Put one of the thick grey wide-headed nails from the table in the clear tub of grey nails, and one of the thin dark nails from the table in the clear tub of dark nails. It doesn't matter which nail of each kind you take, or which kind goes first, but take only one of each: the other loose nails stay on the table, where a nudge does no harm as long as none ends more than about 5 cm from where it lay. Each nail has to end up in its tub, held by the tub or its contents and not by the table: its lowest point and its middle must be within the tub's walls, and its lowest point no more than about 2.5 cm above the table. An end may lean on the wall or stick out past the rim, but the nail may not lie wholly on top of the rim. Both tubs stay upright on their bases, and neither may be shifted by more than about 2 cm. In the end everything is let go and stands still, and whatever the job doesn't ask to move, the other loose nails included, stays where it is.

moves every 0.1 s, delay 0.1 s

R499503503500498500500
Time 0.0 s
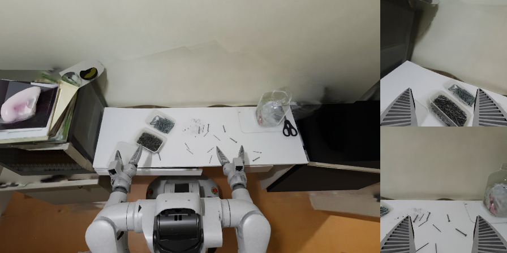C561 R555767371497535594600499503119e543729208 L426765368497532595594469513119e448729203

R499505505500497499495
R497510512500493499491
R495514517499489499494
R494518524497484497495
R493520529496481496500
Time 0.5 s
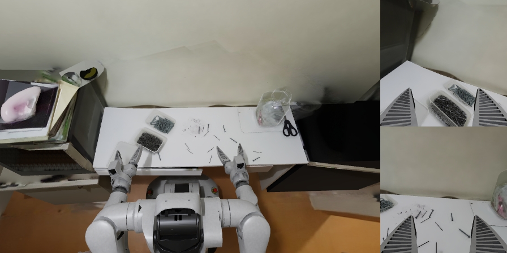C561 R554773376487537592599497516109e550738215 L426765368497532595594469513119e448729203

R493519533493478496493
R494517533491477495495
R495511532490478494494
R496508528488479493500
R499505526487481491494
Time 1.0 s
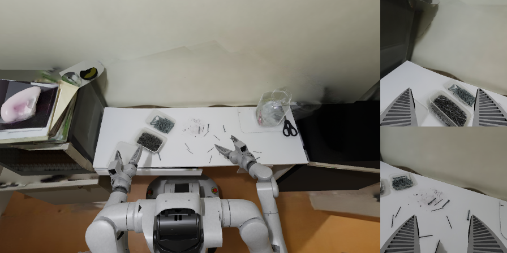C561 R550784388458554573585496552098e580756246 L426765368497532595594469513119e448729203

R501504524487483490495
R501503521486486489493
R503500520486489488500
R505496520488492488494
R507494519490494489500e524459562
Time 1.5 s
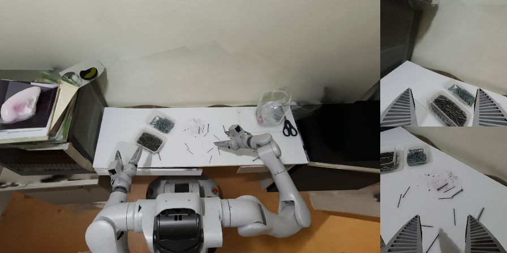C561 R548791395454578543568501573087e604747286 L426765368497532595594469513119e448729203

R506493518492496490494e516463553
R511492520494498490500
R507490518496499492494
R504489516497500493495
R503492513497500494493
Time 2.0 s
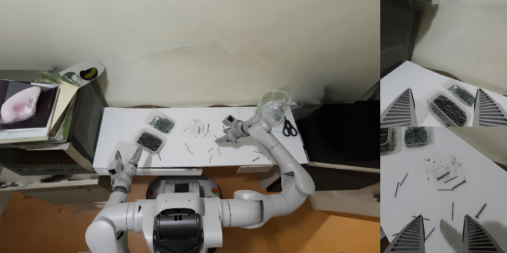C561 R548794398465590525563503578076e608733310 L426765368497532595594469513119e448729203

R505491515498500495500
R505491516498501495494
R503493514498501495500e502466526
R505489518499502494494
R503488520500502494500
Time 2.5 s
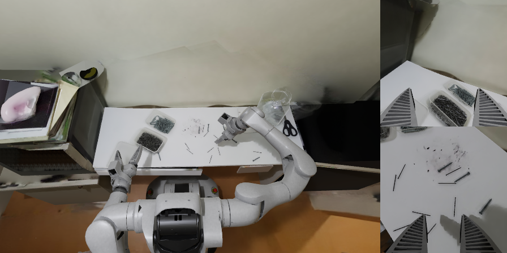C561 R548798398474595515563505578065e608720323 L426765368497532595594469513119e448729203

R500491518499501494494
R499494516497501493495
R497498516496502492493
R496497521497503491500
R495503517496503491494
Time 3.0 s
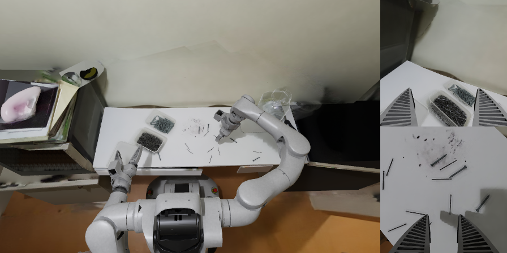C561 R548801401487599506566504575053e602708336 L426765368497532595594469513119e448729203

R494505518497503491500
R494507512498502493494
R495506508498502495500
R497504504498501497494
R498502503
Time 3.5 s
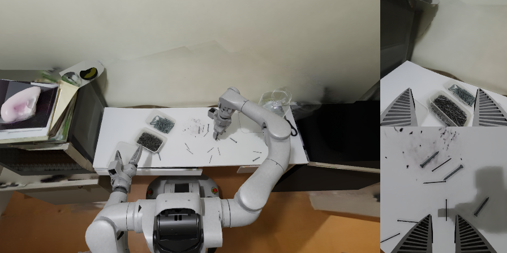C561 R546806405499600500570500572043e589702348 L426765368497532595594469513119e448729203

Re498490503
Re500490502
R498494507
R498496505
R499498502
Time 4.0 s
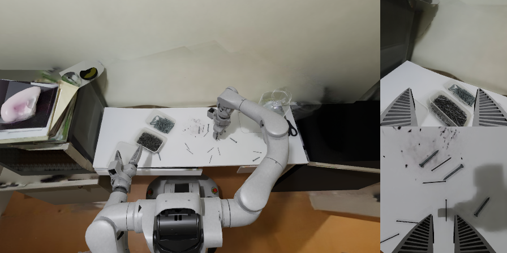C561 R546806405501600500570500572040e588699349 L426765368497532595594469513119e448729203

R499499502
R499499502
R499499502
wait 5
R500506502500500500492
R500511504500500500492
R500512503
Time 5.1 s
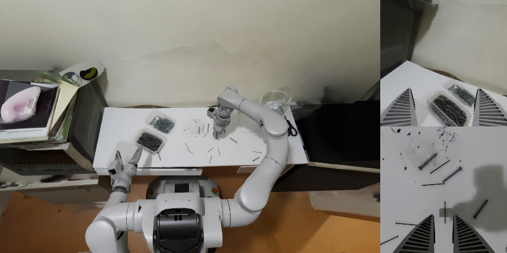C561 R546807407500600501570499572033e587699350 L426765368497532595594469513119e448729203

R500512500500500500493e497493503
R501511499500500500492e498490503
R498501508
R497502505
R499505500
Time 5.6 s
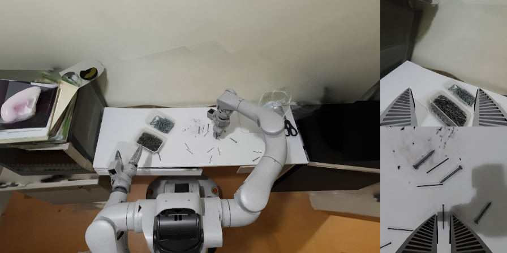C561 R546812407500600501570499572023e586698350 L426765368497532595594469513119e448729203

R500507499499500500493e496493503
R500509498499500500493e496491503
R496499505
R496499503
R497500501
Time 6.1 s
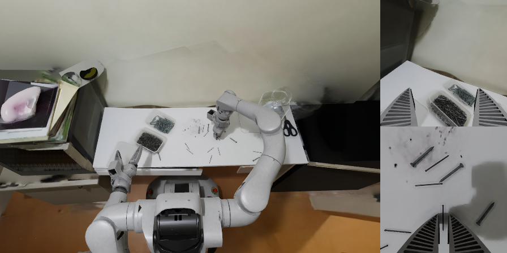C561 R547814407501600500570500572017e585696351 L426765368497532595594469513119e448729203

hold
hold
R499501499500500500492
R499502499500500500492
R499502500
hold
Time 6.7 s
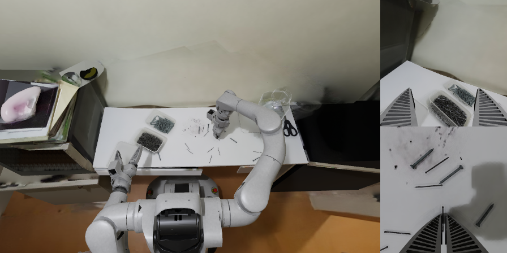C561 R546814408500600500570499572006e585696351 L426765368497532595594469513119e448729203

hold
R500502499
R500502499
hold
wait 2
R500500499500500500493
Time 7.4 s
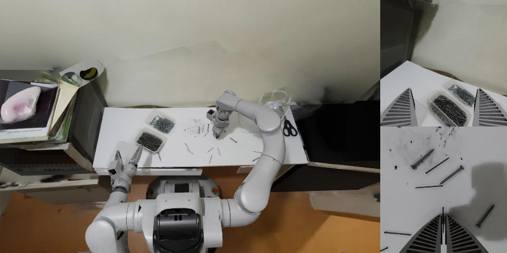C561 R546814408500600500570500572006e585696351 L426765368497532595594469513119e448729203

R500500499500500500493
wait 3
R500495500
R500490500
R497482500
R493476500
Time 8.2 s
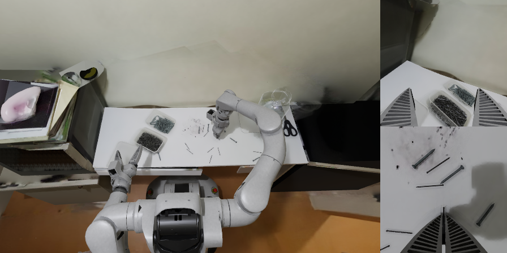C561 R546813407500600500570500572001e585695351 L426765368497532595594469513119e448729203

R490477501e495478504
R489481501e493478505
R492485507
R497493505
R500498502
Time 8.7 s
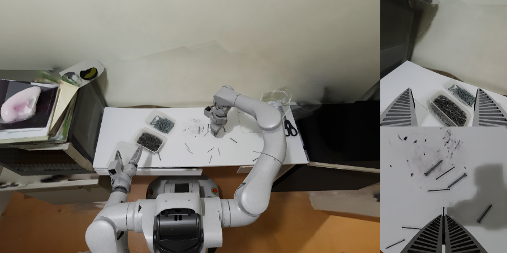C561 R542805407500600500570500572001e583688352 L426765368497532595594469513119e448729203

R500498501
hold
R501499501
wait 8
R496499500
R491498500
R479496499500500501499
R471495498500499502499e487491506
R460495496500499503499e483491507
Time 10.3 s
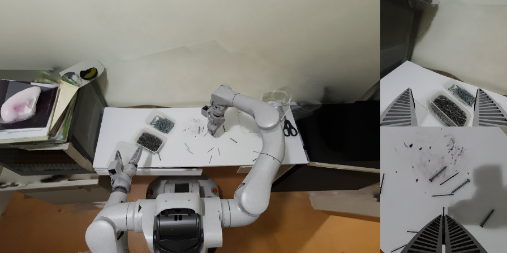C561 R536804406499600500570500572001e581687353 L426765368497532595594469513119e448729203

R450490500502498504499
R441489499502498505499
R437490496501498506499
R435492495501497506499
R436495494501497506499
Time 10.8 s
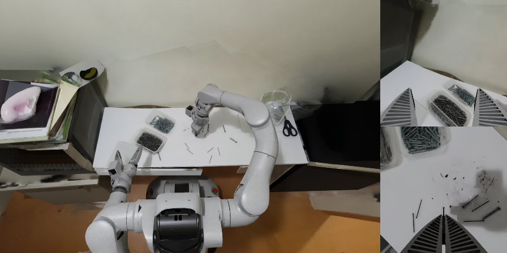C561 R509799404491600502568505573001e571685357 L426765368497532595594469513119e448729203

R435496494501497507499
R435497494501497507499
R434499493500498507499
R434500492500498507499
R436504492500498506499
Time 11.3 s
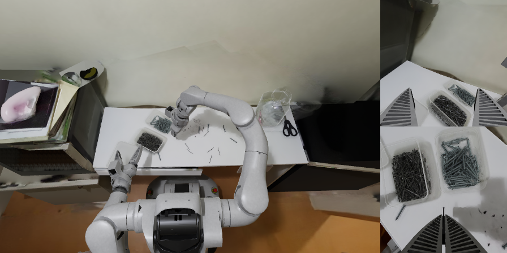C561 R477796400479598503564512576001e557688359 L426765368497532595594469513119e448729203

R438507492500498505499
R444511492500498504499e461525498
R449514492500498503499e461527495
R467522492
R474521491
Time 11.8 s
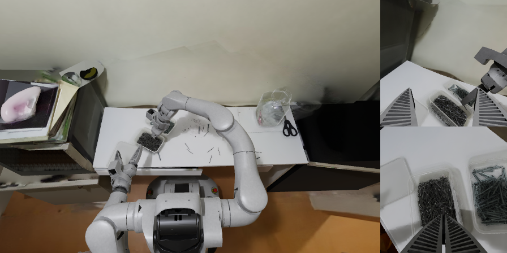C561 R450800398471596504561515578001e540696358 L426765368497532595594469513119e448729203

R484518493
R491516495
R496511497
R497507497
R499504498
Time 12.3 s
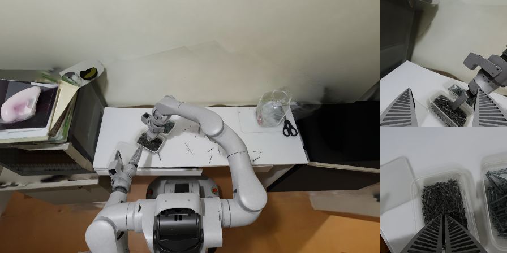C561 R444806396471596503561516578001e532702356 L426765368497532595594469513119e448729203

R499503498
R499502498
R499502498
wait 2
R500501499500500500518
R500501500500500500518
R500500500500500500513
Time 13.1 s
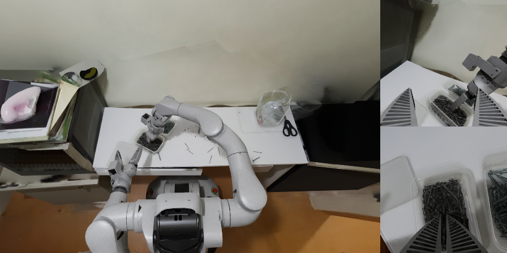C561 R444807396471596503561516578011e532702355 L426765368497532595594469513119e448729203

hold
hold
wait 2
R501496500
R503492500
R510484501500500500506
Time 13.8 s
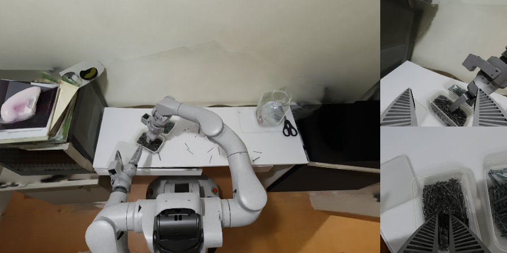C561 R444806396471596503560516578018e533701356 L426765368497532595594469513119e448729203

R517479501499501500506
R531478503
R542479503
R554482504500500498500
R560485505500500497500
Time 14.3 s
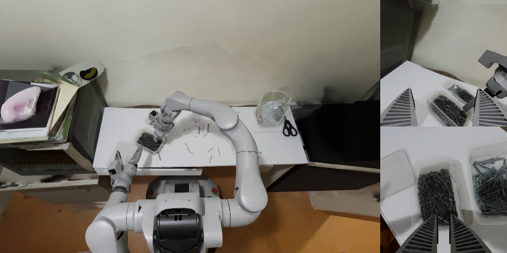C561 R458798396472596501560516578022e547695359 L426765368497532595594469513119e448729203

R566491505500501496505e548491497
R566494503500501496505e546494494
R566498503500501495500
R566499502500500495500
R565500502499500495500
